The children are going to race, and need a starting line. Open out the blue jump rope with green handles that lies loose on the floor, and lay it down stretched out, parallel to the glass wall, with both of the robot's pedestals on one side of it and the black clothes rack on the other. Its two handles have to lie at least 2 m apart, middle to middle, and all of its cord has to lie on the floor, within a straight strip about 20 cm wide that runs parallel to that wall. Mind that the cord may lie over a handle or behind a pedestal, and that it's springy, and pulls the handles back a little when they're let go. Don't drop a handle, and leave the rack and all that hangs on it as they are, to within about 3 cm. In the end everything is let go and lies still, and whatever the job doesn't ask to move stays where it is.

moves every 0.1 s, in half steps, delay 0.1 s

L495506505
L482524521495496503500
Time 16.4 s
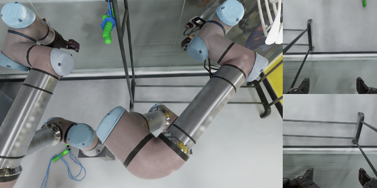C560 R567638396498589546400498499088 L409635392500588547400500499088

L459552545489492507500
L428590568482488510500
L389632588474484512500
L346678596468480514500
L368652574474482510500
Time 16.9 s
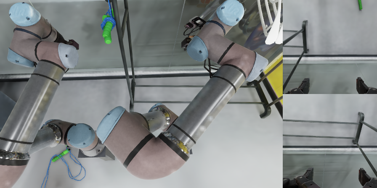C560 R567638396498589546400498499088 L401644400494591541400496495088

L332688562469480509500
L296726540465478506500
L329688526470482503500
L294732497463480500500
L345676487473484500500
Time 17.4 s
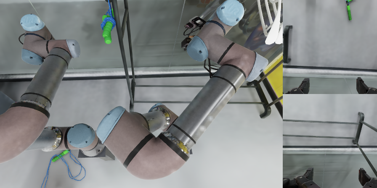C560 R567638396498589546400498499088 L373675409486596523402489485088

L310724454469480497500
L355672458474486496500
L320724417470482493500
L364674429476486493500
L339724384473482488500
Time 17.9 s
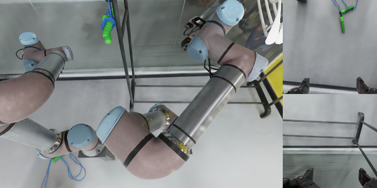C560 R567638396498589546400498499088 L350702404486599508403488479088

L380672403479486491500
L364716358474482486500
L401666384481486488500
L392702340478484485500
L423654374483488488500
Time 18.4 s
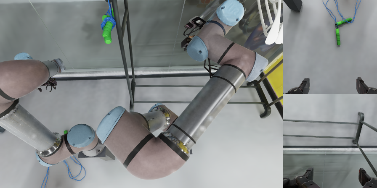C560 R567638396498589546400498499088 L330731388492600495405490472088

L423682337482486484500
L434694316481484480500
L452656347486486483500
L463656342486486483500
L477634358488488484500
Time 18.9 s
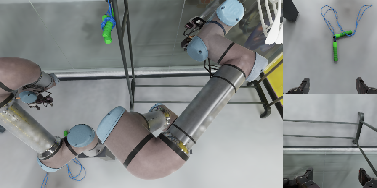C560 R567638396498589546400498499088 L318757365501599485406495466088

L487608382491490488500
L492576415494494491500
L498548447497496495500
L499526471
L501514485
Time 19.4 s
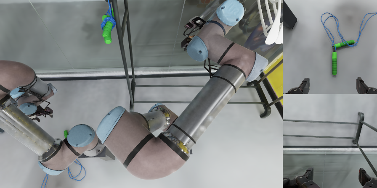C560 R567638396498589546400498499088 L316772349507598481408499461088

L501506494
L501504496
hold
hold
hold
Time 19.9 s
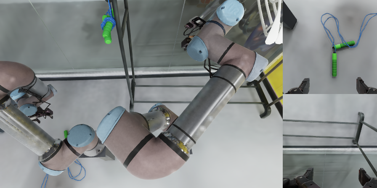C560 R567638396498589546400498499088 L316773348508598481408500461088

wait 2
L497508503
L488534509
L473574517
L458624522
L450676522
L448724516
L454762505
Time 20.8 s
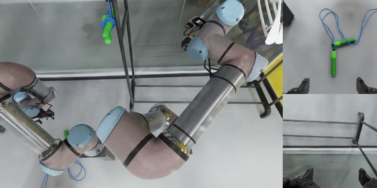C560 R567638396498589546400498499088 L311789350508598481408500461088

L467712500
L478730487
L494738473
L505752462
L508698465
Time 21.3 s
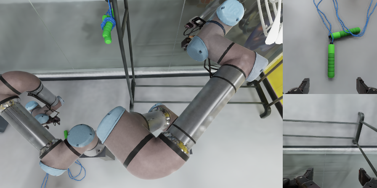C560 R567638396498589546400498499088 L307825349508598481408500461088

L517688459
L521660460
L520628464
L514590474
L508554484
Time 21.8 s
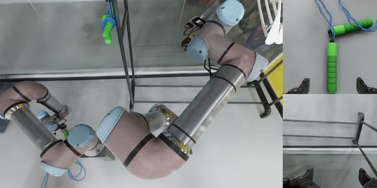C560 R567638396498589546400498499088 L310850343508598481408500461088

L504530491
L501514496
L500506498
hold
hold
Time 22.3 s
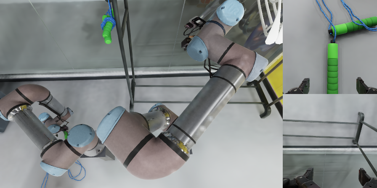C560 R567638396498589546400498499088 L311854342508598481408500461088

hold
hold
R490506494500498498500 L499510502500502500482
R483512488497496497500 L499520502500502500482
R474518484497496497500 L499530502500502500482
R469522481495494495500 L500540500
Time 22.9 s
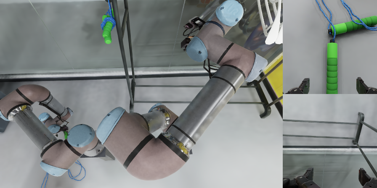C560 R566638395498589546400499498088 L310855342507598481408499462074

R466524477495494495500 L500542500
R464524478495494495500 L500546500
R463524476495494495500 L500546500
R462524476497494495500 L500546500
R471520480497494495500 L500538500
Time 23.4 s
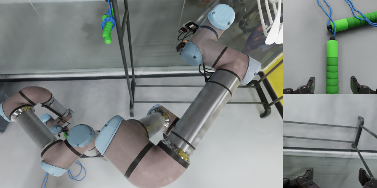C560 R561642392499590543400501495088 L310862342507598481408499462069

R471522480497494495500 L500532500
R471522480495494495500 L500528500
R469524481495492495500 L500528500
R466526479495492495500 L500528500
R466528477495492495500 L500528500
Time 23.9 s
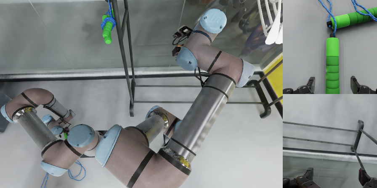C560 R556645390499591541400503492088 L310866342507598481408499462069

R466528477494492493500 L500528500
R466528477494492493500 L500528500
R464528478494492493500 L502528500500502498500
R471524482495494495500 L502522500
R471524482495494495500 L502520500
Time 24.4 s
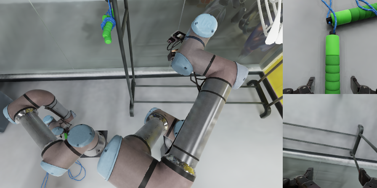C560 R551649386501592538401506487088 L310870342507598481407499462069

R473526482495492495500 L502516500
R471528480495492495500 L502514500
R468530479494490493500 L502514500
R468530477494490493500 L502512500
R468530477492490494500 L502512500
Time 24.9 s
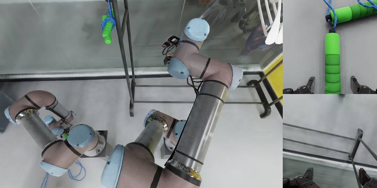C560 R546653383502593536402508483088 L310873342507598481407500463069

R468530477492490494500 L502512500
R468530479492492494500 L502512500
R473524482495492495500 L502510500
R475524483495494495500 L502508500500500500460
R476524485495494495500 L502504500500500500460
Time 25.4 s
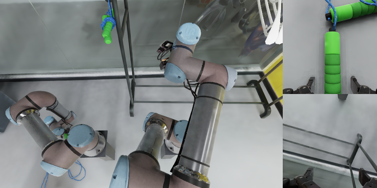C560 R542657380503594533403511478088 L310874342507598481407500463069

R478524485495494495500 L502504500500500500460
R478524485495492495500 L502502500
R480522486495492495500 L502502500500500500460
R483520488495494497500 L502500500500500500460
R483518490495494497500 L502500500500500500468
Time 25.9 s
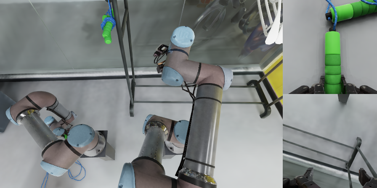C560 R539660378504595531404512475088 L310874342507598481407500463032

R485518489495496497500 L502500500500500500469
R486516491497496497500 L502500500500500500469
R488516491
R488514493497496497500
R490512494
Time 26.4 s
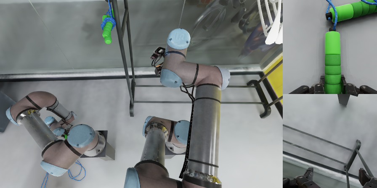C560 R537662376505596529405513472088 L310875342507598481407500463032

R490510494
R492510494498496499500
R493510496
R495508495
R495508495
